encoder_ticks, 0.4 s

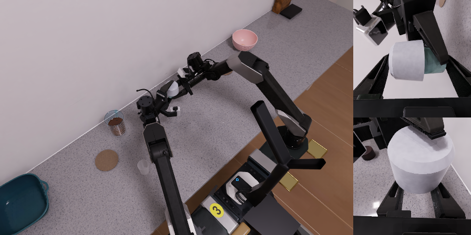R joints 16 135 -93 -14 54 -31, 492 -51 123, 22 91 -34, 97 -24 -1, 40. L joints -26 146 -93 -56 -50 96, 495 -45 150, 25 -97 0, 0 0 -100, 93. Camera -50 417 1024, 40 -37 -84, -67 -74 0
2229,3587,993,1892,2661,1692,40,1756,3713,987,1412,1482,3135,93

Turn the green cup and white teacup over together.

2229,3587,993,1892,2661,1692,35,1754,3717,978,1415,1484,3136,92
